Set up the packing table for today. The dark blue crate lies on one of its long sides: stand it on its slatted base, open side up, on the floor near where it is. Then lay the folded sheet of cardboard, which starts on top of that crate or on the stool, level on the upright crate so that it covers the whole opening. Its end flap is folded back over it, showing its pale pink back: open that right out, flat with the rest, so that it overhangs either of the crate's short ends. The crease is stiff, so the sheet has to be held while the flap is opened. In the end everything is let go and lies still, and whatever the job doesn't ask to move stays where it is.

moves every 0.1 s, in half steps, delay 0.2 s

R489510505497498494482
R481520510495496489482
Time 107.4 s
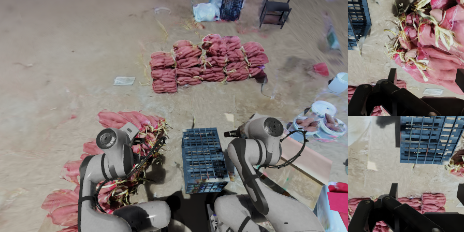C552 R582693369496589545400500491089e579645220 L441692358498590543400502492089e469645212

R453548523487488472486
R431572539480484458500
R407600556474478441500
R390618570471476432500
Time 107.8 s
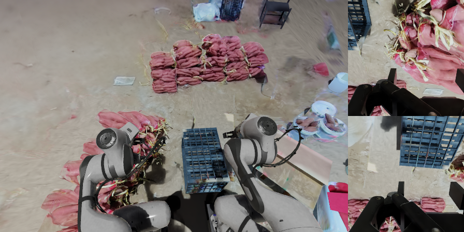C552 R578696369500591542401506488071e578642223 L441692358498590543400502492089e469645212

R381630578470474428500
R372634585468472428500
R372638585476476429500
R374642587481478432500
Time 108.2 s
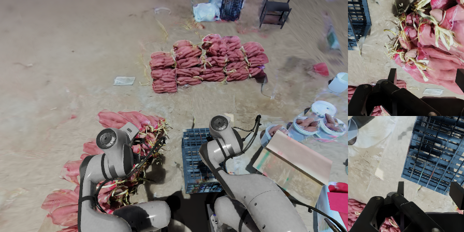C552 R563713374528591532411537473072e571630240 L441692358498590543400502492089e469645212

R379646575491484439500
R382644564498488443500
R385642556507492451500
R386644552515494455500
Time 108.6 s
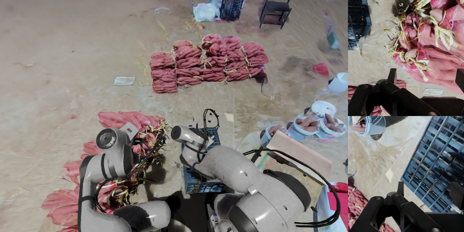C552 R549731381554578531433563460072e561620269 L441692358498590543400502492089e469645212

R383664542525494458500
R383690525531496455500
R386710510537496452500
R393716500542496448500
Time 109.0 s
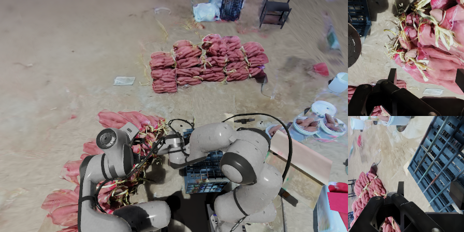C552 R533748389571554545458584466072e557629314 L441692358498590543400502492089e469645212

R405696502544496450500
R414664511545496455500
R428618518542498462500
R437586521537500470500
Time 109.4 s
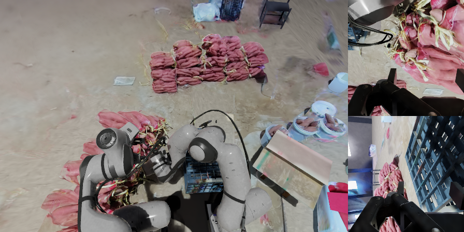C552 R518777387577528557480596480072e534660338 L441692358498590543400502492089e469645212

R453550523528502479500
R466528520522502484500
R478508520517502492500
R486496517513502495500
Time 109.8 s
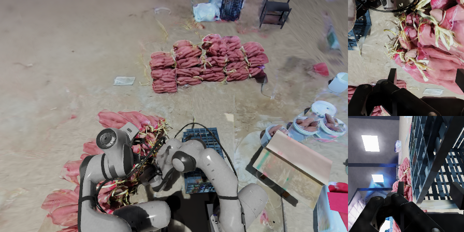C552 R510793387578507562495600494072e518686337 L441692358498590543400502492089e469645212

R490488515508502497500
R493486511506500497500
R493486509507500495500
R495488508507500495500
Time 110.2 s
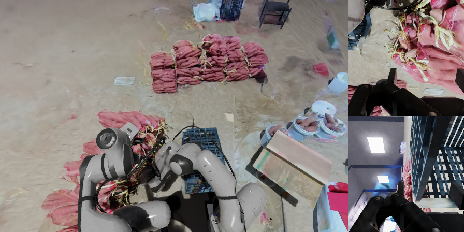C552 R509794388579504561496600498072e516691336 L441692358498590543400502492089e469645212

R495490506504500496500
R496496504
R498498502
hold
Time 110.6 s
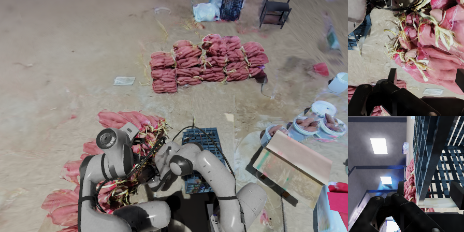C552 R508793389579502561497600500072e515692335 L441692358498590543400502492089e469645212

hold
hold
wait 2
R506502503498500500482
R511506505500500500482
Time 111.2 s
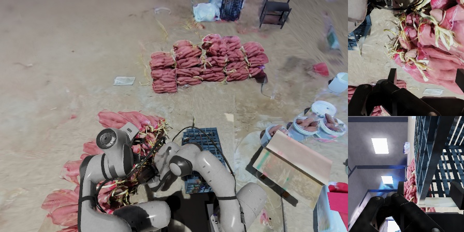C552 R508793389579501561498600501072e515692335 L441692358498590543400502492089e469645212

R529514511500500500486
R543522515
R560528519
R574532522496498504500
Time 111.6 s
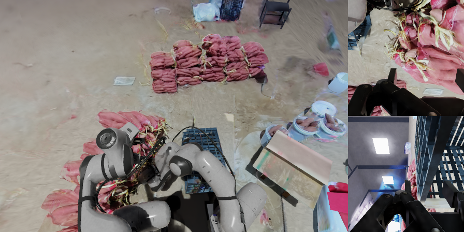C552 R510793390580500561499600501054e515693335 L441692358498590543400502492089e469645212

R576528522495498508500
R576522522495498510500
R565514517497498510500
R553506514497498510500
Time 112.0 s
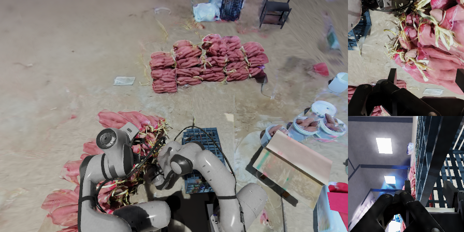C552 R518796393580497561503600501054e517694338 L441692358498590543400502492089e469645212

R538502506497498510500
R526500503497498512500
R518500500497498512500
R514500500497498512500
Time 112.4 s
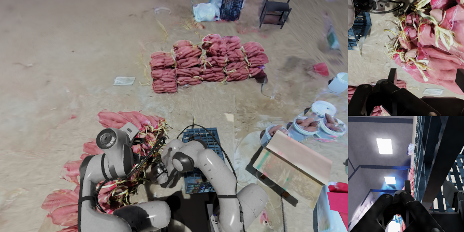C552 R525797396580497560503600501054e520693340 L441692358498590543400502492089e469645212

R512502497497498512500
R512504497497498510500
R512504497497498510500
R512504497499498510500
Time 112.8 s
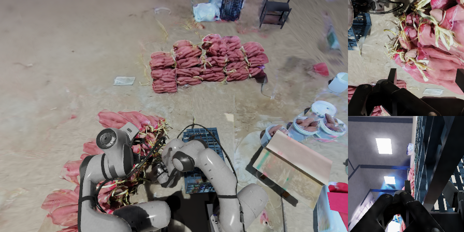C552 R526797396580497560503600501054e520692340 L441692358498590543400502492089e469645212

R512502499499498510500
R508500499499498506500
R506498499
hold
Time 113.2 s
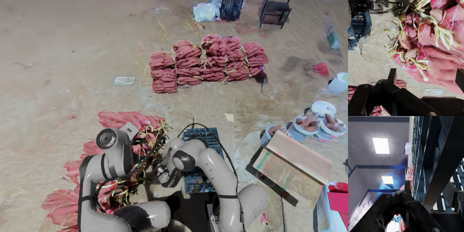C552 R527798396579500561500600500054e521690341 L441692358498590543400502492089e469645212

hold
R496502500
R496504500
R496502500
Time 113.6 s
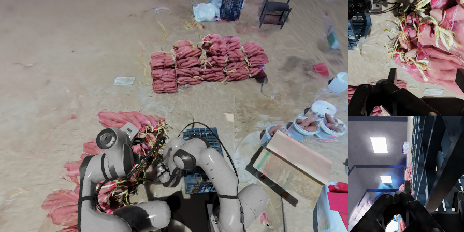C552 R528797396579502561498600500054e522688341 L441692358498590543400502492089e469645212

R496502500
R496502500
R496502500
R496502500
R496502500
R496502500
R496502500
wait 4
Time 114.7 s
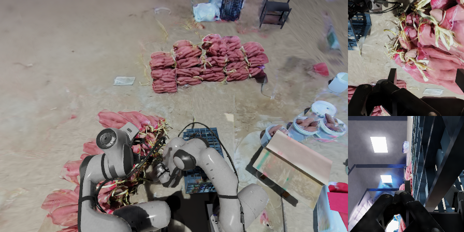C552 R527797396579502562498600500054e521688341 L441692358498590543400502492089e469645212

hold
hold
hold
hold
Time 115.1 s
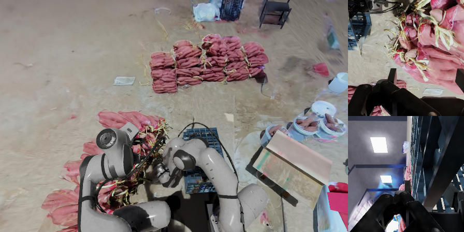C552 R527798396579502562498600500054e521689341 L441692358498590543400502492089e469645212

hold
R502496500500502500460
R502496500500502500460
R502496500500502498460
R502496498498502498461
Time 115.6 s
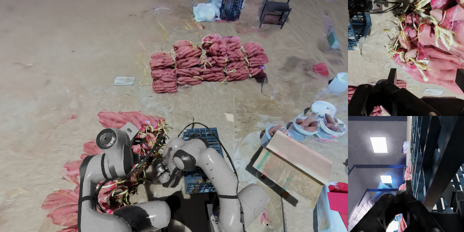C552 R527798396579502562498600500045e521689341 L441692358498590543400502492089e469645212

R502496498498502498471
R502498498498500500482
R502494500500500500489
R502494500500500500489
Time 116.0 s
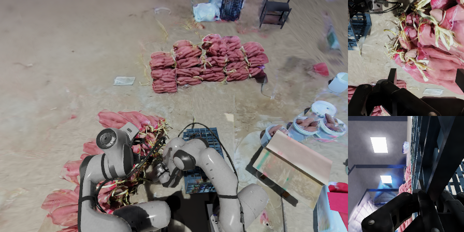C552 R527798396579502561498600500012e521689341 L441692358498590543400502492089e469645212

R502494500500500500489
R502494500
R502492500
R502492500
R506490499500500502490
R508488499500502504490
R516474500499502510490
R524462501500502516490
R536444502499502524490
R542430503499502532490
R548416503500504538490
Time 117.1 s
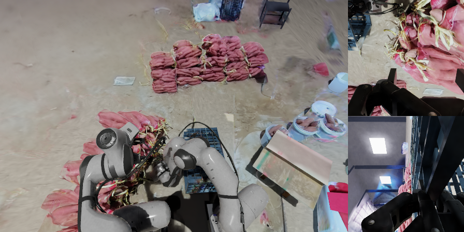C552 R528796396579503561496600499012e523686341 L441692358498590543400502492089e469645212

R548408503501504542490
R546404503503504545490
R544404501503504545490
R540408498503504545490
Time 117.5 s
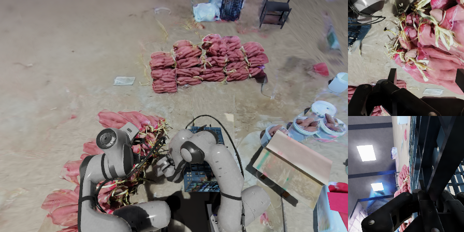C552 R535790397580514558484599499012e530674343 L441692358498590543400502492089e469645212

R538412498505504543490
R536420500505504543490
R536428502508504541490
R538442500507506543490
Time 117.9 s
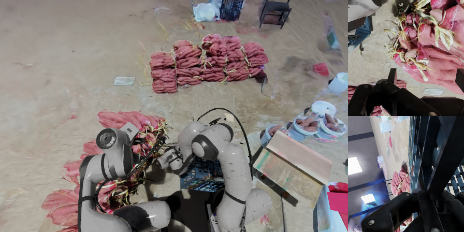C552 R544780399579531553463593501012e544654340 L441692358498590543400502492089e469645212

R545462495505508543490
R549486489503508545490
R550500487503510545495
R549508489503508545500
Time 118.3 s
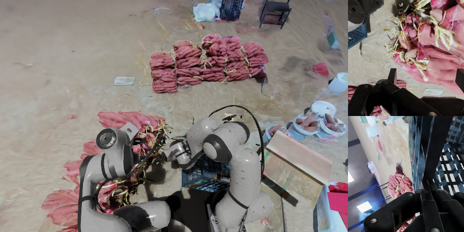C552 R549771402574541553449586505005e552641333 L441692358498590543400502492089e469645212

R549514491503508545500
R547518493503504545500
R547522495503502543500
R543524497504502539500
